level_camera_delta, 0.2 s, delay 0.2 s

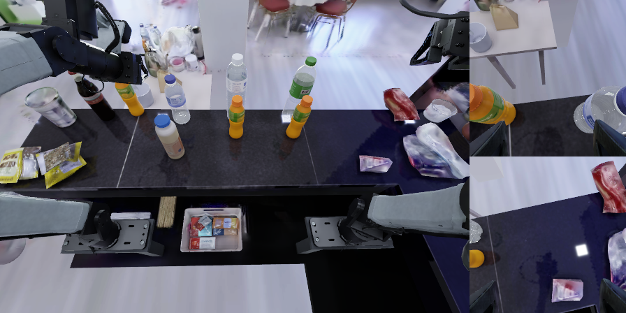R 406 231 364, 11 83 54, 98 0 -18, 70. L -268 342 466, 8 69 72, 99 0 -11, 61. Camera 554, 2 86 51, 100 -2 0

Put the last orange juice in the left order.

R500500500500500500499 L419513510500476500501
